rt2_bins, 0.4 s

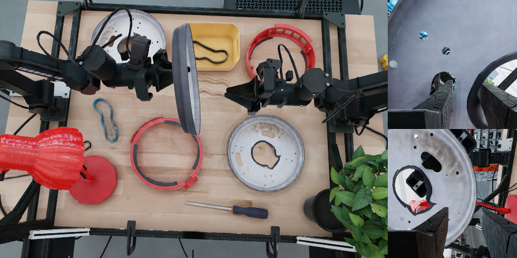R -11 -73 260, -2 100 3, -2 3 -100, 29. L 13 41 326, 0 -98 22, -68 16 71, 23. Camera -273 17 1012, 22 0 -98, 3 -100 1

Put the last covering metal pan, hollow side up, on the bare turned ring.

0 128 128 128 128 128 128 160 130 126 133 121 127 129 255
